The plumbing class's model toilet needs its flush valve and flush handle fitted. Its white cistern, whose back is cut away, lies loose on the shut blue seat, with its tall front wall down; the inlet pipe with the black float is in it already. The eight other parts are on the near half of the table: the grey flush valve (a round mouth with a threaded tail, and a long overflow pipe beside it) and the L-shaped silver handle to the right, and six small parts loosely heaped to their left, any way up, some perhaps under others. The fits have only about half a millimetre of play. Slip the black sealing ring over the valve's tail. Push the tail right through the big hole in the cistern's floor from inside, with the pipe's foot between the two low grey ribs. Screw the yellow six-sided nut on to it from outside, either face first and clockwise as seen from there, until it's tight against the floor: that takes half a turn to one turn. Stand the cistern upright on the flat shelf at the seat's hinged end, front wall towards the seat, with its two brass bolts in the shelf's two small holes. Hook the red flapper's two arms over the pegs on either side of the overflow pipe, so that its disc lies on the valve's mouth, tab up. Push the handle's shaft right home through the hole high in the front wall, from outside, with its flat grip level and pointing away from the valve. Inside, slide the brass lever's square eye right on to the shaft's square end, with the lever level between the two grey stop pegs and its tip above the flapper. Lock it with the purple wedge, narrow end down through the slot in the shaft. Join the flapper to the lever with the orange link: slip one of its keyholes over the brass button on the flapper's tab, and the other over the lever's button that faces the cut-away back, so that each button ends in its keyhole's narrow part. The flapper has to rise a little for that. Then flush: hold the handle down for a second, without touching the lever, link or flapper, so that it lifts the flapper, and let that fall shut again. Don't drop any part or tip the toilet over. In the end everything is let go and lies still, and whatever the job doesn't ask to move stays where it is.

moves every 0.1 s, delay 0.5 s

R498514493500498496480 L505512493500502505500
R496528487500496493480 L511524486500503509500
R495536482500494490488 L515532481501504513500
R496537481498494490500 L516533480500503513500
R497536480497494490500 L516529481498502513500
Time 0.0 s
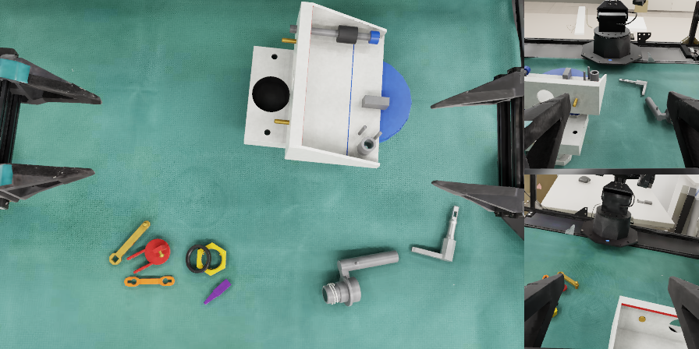C579 R547627286400500499499484599070 L463628289600502498499493400070

R497537479496494489500 L516526482498501513500
R498536479496495488500 L517524483498500512500
R499536480496497488500 L517523483498499512500
R500536479495497488500 L517523483499499512500
R501537480495498488500 L517522483499499512500
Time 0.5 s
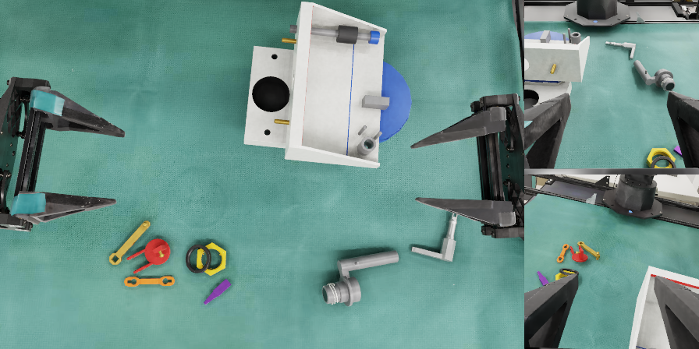C579 R545640280401513492490485598050 L467641282598519493494494400070

R502536480497499488500 L517522483500498512500
R503535480497500487500 L517523484500498512500
R504535480498500488500 L516523483501498512500
R503534482499501489500 L516524483502499512500
R502530482500501490500 L516522483502499512500
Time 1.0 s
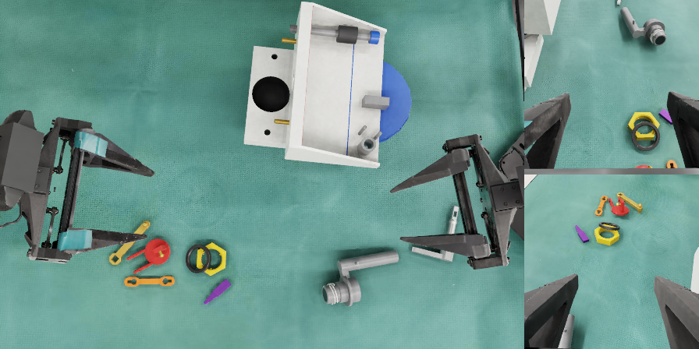C579 R544657271406531484481493598050 L473655274591540492495492400070

R500527487500501494500 L516522483502500511500
R499524492 L515520485502501510500
R497520496 L513517486502501508500
R499513497500499501500 L511508489501501505500
R501506499 L508506493
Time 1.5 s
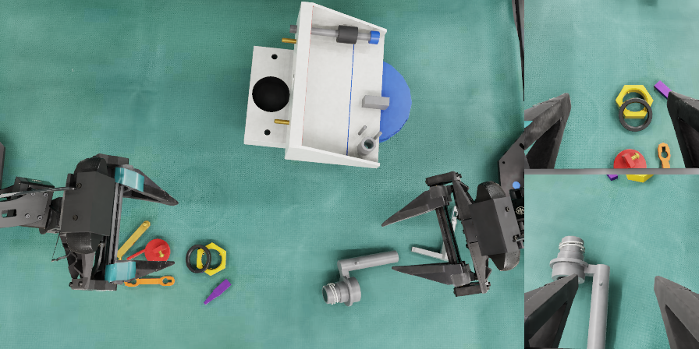C579 R546676262415550483480500598050 L479668268581559496498495400070

L507505495
R502498500 L506504496
R502498500 L505503497500502499500
R501497500 L503503497
R501497499 L503502497
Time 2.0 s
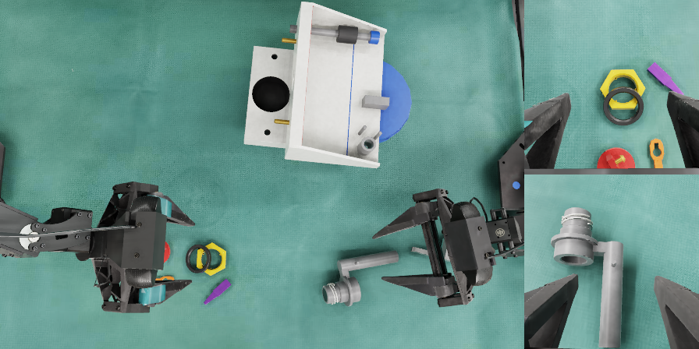C579 R546686260417554484481499598050 L482679263570571499498500400070

R500497500 L503501498
R500498499 L503502498
L502500499
L501498499
L500497499
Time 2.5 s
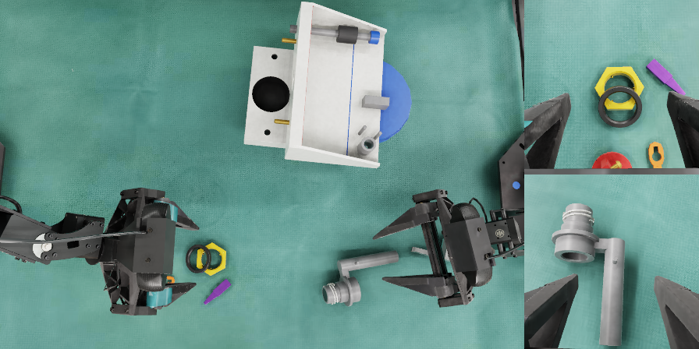C579 R546687260417554484481499598050 L483684262569572498498500400070

L501496499
L501496499
L500496499
L500496500
L500496500
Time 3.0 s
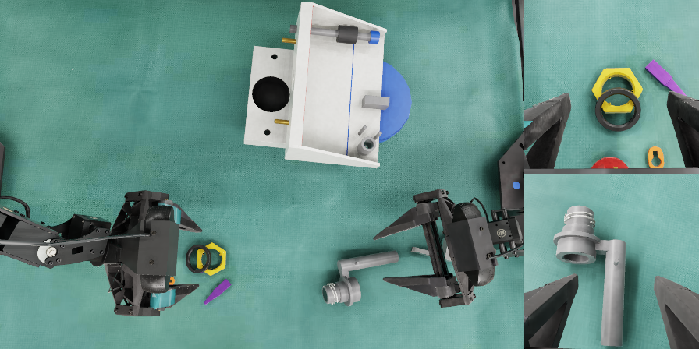C579 R546686260417553484481500598050 L484686261570572498497500400070

L500498500
hold
hold
hold
R497508501498501500486 L500511501498494501490
